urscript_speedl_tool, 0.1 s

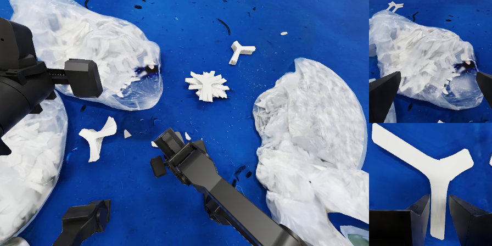R 65 578 11, -6 99 15, 93 0 38, 19. L -205 307 184, -4 62 78, 100 1 4, 86. Camera 605, 16 96 23, 99 -16 0

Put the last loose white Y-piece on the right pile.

speedl(in_tool([0.101, 0.085, -0.166, -0.15, -0.07, 0.69]), a=5) # right
rq_move(255) # right
speedl(in_tool([0.000, 0.000, 0.000, 0.00, 0.00, 0.00]), a=5) # left
rq_move(0) # left
